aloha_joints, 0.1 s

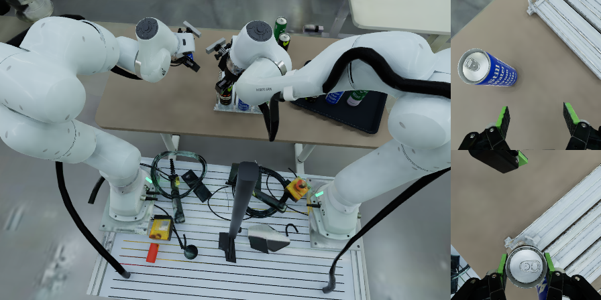R joints 33 -5 20 -133 -1 148 6, 342 58 127, 22 26 -94, 76 -65 0, 53. L joints -20 -18 -1 -157 0 170 15, 476 229 99, 47 -17 -86, -55 -82 -14, 84. Camera -305 16 907, 43 3 -90, 8 -100 1
[-0.344, -0.307, -0.021, -2.738, -0.005, 2.960, 0.253, 0.99, 0.575, -0.090, 0.354, -2.320, -0.015, 2.583, 0.106, 0.63]

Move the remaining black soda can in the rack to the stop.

[-0.344, -0.307, -0.021, -2.738, -0.005, 2.960, 0.253, 1.00, 0.573, -0.079, 0.355, -2.330, -0.028, 2.609, 0.117, 0.15]
